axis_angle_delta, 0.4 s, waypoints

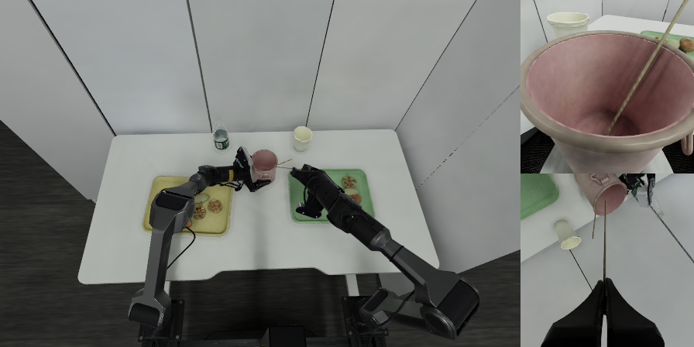R 348 -121 296, 83 23 -51, 7 86 50, 1. L 493 -5 43, 31 -86 -41, -94 -35 1, 98. Camera -96 30 1034, 50 -2 -86, -2 -100 2

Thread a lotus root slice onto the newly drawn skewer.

right position: 1.3 -0.2 -1.0; rotation: 0.98 0.10 -0.20 16.1; gripper: 0.0
left position: -2.0 4.7 1.0; rotation: 0.48 0.05 0.87 3.0; gripper: 10.0
